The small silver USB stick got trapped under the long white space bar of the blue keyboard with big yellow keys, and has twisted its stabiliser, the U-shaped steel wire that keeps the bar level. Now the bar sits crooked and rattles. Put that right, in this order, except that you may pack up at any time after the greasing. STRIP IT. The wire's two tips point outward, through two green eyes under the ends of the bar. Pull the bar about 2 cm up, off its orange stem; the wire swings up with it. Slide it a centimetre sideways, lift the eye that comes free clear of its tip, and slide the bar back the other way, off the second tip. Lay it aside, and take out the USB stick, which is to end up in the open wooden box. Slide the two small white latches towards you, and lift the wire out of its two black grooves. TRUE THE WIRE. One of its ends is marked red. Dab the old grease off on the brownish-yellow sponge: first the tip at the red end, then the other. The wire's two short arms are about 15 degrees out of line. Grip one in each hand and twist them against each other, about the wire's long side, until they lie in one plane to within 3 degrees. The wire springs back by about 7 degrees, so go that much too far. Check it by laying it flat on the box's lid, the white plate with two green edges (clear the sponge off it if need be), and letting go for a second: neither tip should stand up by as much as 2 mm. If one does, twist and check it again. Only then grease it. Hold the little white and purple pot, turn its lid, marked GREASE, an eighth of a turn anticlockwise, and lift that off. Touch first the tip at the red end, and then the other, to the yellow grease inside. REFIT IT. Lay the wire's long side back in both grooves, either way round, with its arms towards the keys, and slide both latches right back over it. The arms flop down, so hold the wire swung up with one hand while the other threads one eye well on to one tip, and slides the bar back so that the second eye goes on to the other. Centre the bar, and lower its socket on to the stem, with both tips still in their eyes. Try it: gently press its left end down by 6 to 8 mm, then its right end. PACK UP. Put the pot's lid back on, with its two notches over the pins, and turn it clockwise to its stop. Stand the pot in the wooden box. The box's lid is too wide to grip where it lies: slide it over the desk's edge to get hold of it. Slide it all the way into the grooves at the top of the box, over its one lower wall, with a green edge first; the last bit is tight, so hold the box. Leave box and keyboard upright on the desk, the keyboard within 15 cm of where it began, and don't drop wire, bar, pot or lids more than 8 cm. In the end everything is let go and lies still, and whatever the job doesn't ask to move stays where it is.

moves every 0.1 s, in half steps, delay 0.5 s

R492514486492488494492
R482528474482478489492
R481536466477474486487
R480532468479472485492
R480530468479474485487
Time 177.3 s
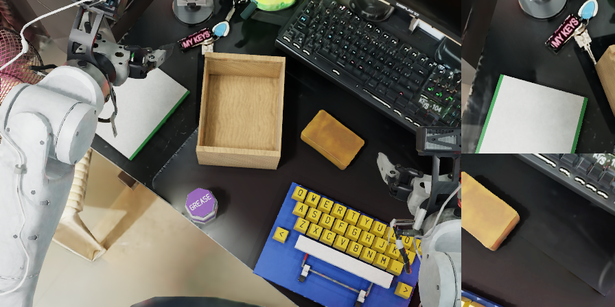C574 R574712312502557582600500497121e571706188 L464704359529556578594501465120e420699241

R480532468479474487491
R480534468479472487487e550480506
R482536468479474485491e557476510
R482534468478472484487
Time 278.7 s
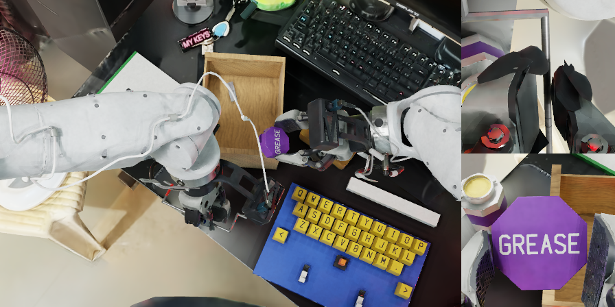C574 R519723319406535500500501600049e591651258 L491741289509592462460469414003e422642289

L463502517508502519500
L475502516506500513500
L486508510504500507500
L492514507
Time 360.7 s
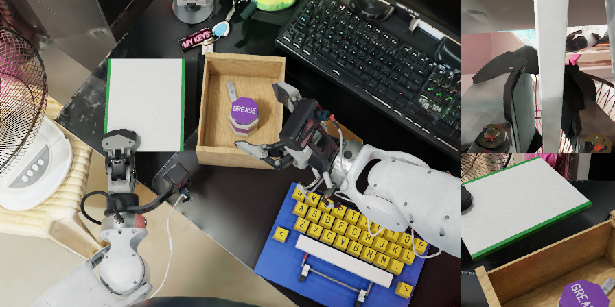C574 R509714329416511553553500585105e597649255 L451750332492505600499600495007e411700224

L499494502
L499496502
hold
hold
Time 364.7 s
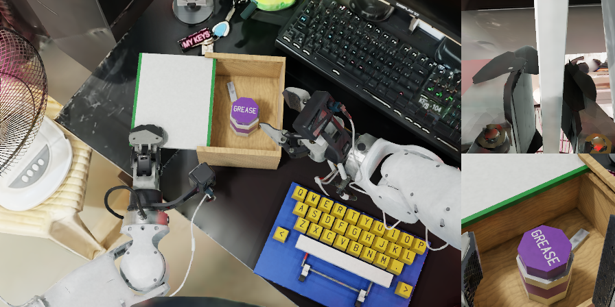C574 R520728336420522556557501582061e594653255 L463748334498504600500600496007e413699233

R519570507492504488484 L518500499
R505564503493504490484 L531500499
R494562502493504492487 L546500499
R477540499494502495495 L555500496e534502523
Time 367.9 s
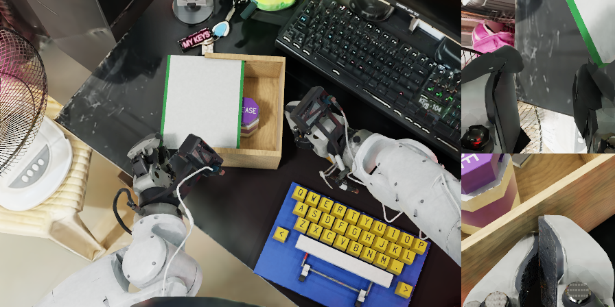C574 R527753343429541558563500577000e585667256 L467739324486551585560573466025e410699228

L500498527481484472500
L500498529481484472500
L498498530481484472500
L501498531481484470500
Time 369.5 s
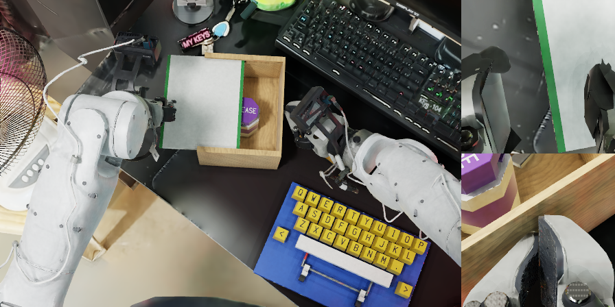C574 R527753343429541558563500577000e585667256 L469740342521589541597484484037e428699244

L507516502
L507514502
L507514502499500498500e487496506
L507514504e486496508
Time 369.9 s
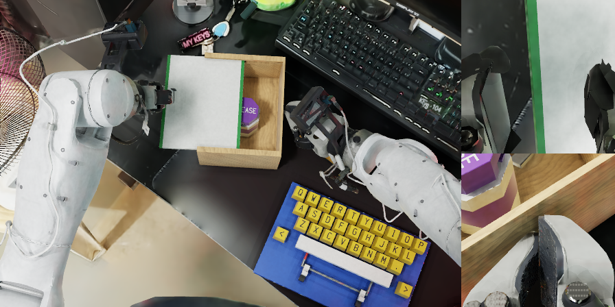C574 R527753343429541558563500577000e585667256 L470741345530589535595471493037e429697248

L501510502
hold
hold
hold
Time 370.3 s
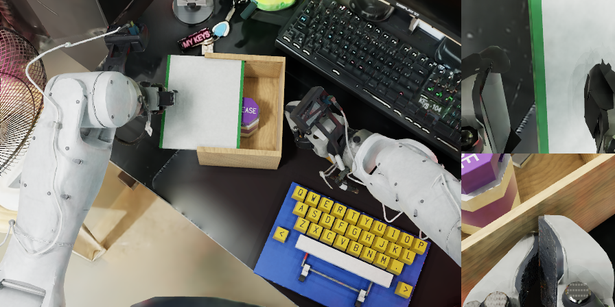C574 R527753343429541558563500577000e585667256 L471745345531589535595470493037e429697249

hold
L502508501
R499500498 L504518501
R498498499 L512514498
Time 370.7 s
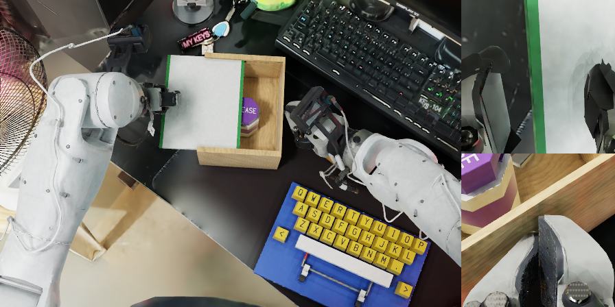C574 R527753343429541558563500577000e585667256 L471746346530589535595471493037e428697249

R494498502 L520506496
R494498502 L525500499
R496498501 L525500499
R496496501 L533500498e502496508
R496496501 L541500496e505496509
R496496501 L543498496
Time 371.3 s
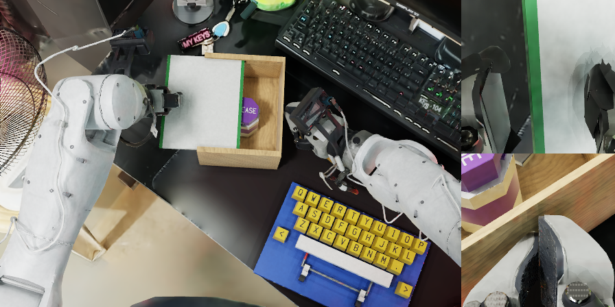C574 R527753342429541557563500577000e585667256 L473748346530589535595471493037e429697249

R496496501 L543498497
R496498501 L545500497
R496498501 L539500497
R496498501 L528500496
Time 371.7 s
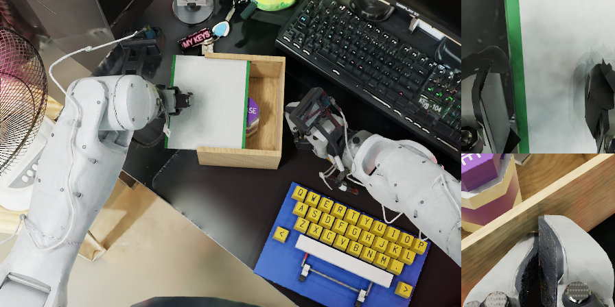C574 R527753343429541558563500577000e585667256 L479748346530589535595471493037e431697250

L520498498
L518498499
L518498499
L518498497e498496507
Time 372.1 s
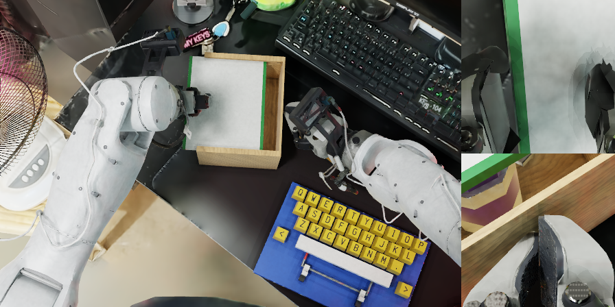C574 R526753343429541558563500577000e585667256 L486748345530589535595471493037e434696252

L518498497e496496507
L516498497
L514498498
L516498497
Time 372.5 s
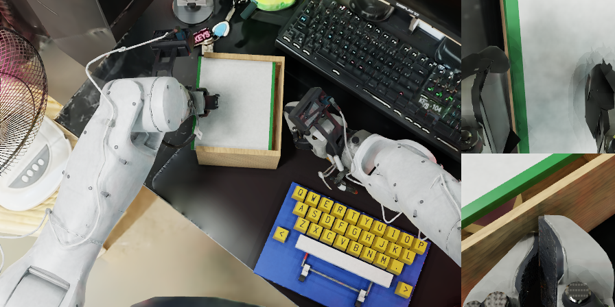C574 R526753343429541558563500577000e585667256 L489748345529589535595471493038e436696252

L518498497
L518498497
L514498498
L514498498
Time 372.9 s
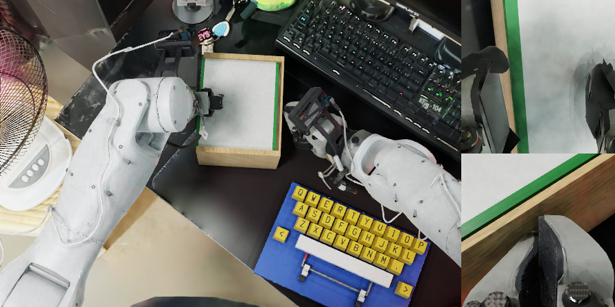C574 R526753343429541558563500577000e585667256 L491748345529589535596471493038e436695253

L511498497
L511498497
L511498497
L511498497
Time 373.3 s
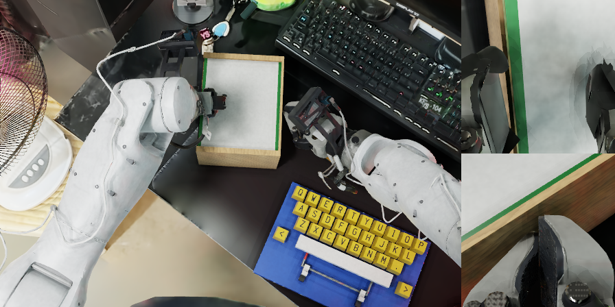C574 R526753343429541558563500577000e585667256 L492748345529589535596471494038e436695253

L511498497
L511498497
L511498497
L511498497
L511498497
L511498497
L511498497
R516498499500498500514 L498488494
R532494497500498500506 L483478491
R557458489501500498519 L469446474
R574424482501502496514 L460424456
R582402482501504498530 L458412450
R578400481501504498522e591428448 L457412448e422494490
R553442488501502498513e555464460 L474446470e444490500
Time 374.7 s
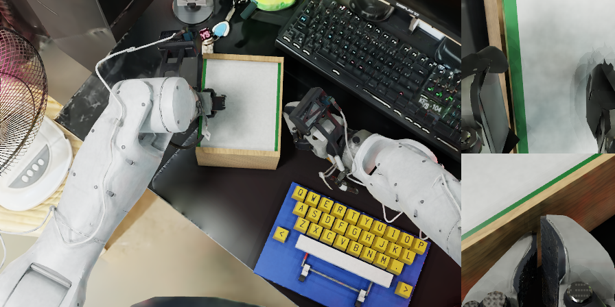C574 R526752342428540556562501578005e586665255 L491747344529589535595471493038e435695253

R526476503 L491484490
R511502501 L501500496
R511504503
R511504503
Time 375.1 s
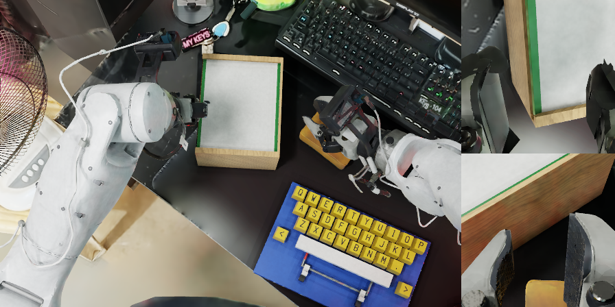C574 R539736336428542556562500579038e599654251 L483730334531589534595470494038e426696249

R513504502
R511504501
R509502502
R504502501
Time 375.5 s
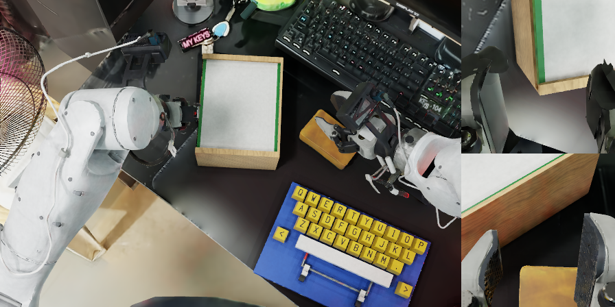C574 R541732337428541556562500579040e604650247 L482727333530589535595471493038e420696249

R504502501
hold
hold
hold
hold
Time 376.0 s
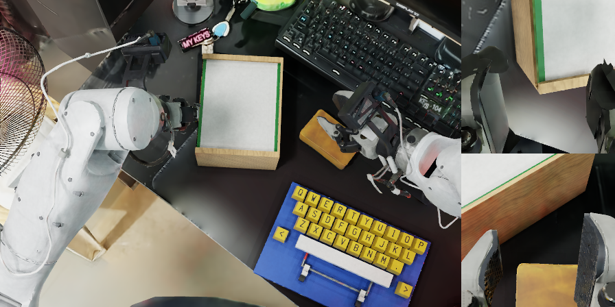C574 R542732337429541557562500578040e605650247 L482727333530589535595471493038e420696249

hold
hold
hold
hold
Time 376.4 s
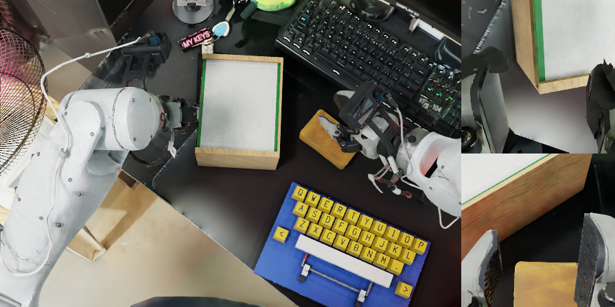C574 R543732337429541557562500578040e605650247 L481727333530589535595471493038e420696249

hold
hold
hold
hold
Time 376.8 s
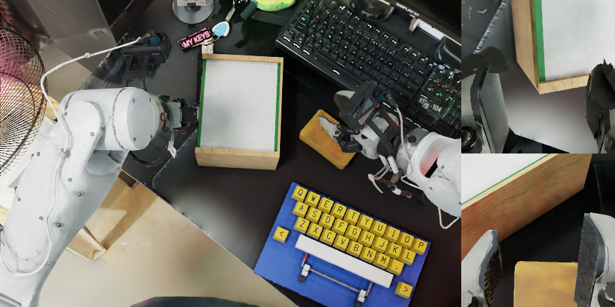C574 R543733337429541557562500578040e605650247 L481727333530589535595471493038e420696249

hold
hold
hold
hold
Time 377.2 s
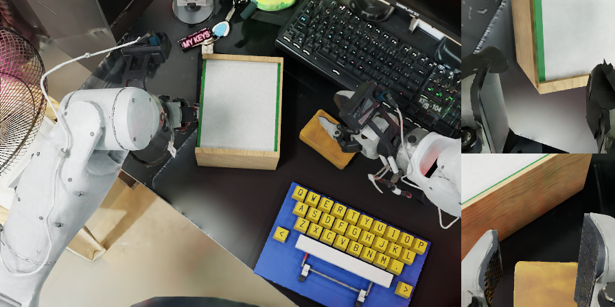C574 R543733337429541557562500578040e605650247 L481727333530589535595471493038e420696249

done
